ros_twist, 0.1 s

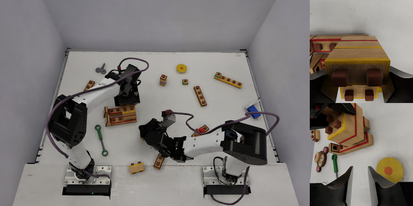R 189 64 101, 82 41 -39, 7 -75 -65, 26. L 323 144 95, 36 6 -93, 18 -98 1, 64. Camera -167 21 965, 49 -1 -87, 0 -100 1

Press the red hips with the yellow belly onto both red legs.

right_twist: {linear: {x: 0.031, y: 0.067, z: -0.002}, angular: {x: -0.27, y: 0.01, z: 0.02}}
right_gripper: {position: 0.027}
left_twist: {linear: {x: 0.003, y: -0.002, z: 0.068}, angular: {x: -0.01, y: -0.03, z: 0.00}}
left_gripper: {position: 0.023}
